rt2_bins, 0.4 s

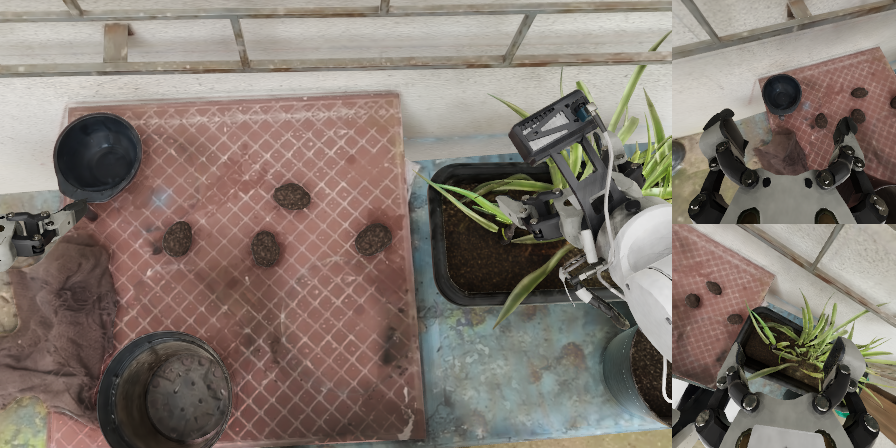R 448 -229 289, 66 20 -73, 45 -88 16, 114. L 461 348 230, 79 -21 -58, -25 -97 1, 120. Camera 222 1 935, 26 -1 -97, -2 -100 0

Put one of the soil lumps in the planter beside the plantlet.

0 126 161 112 111 139 144 29 128 128 128 128 128 128 0
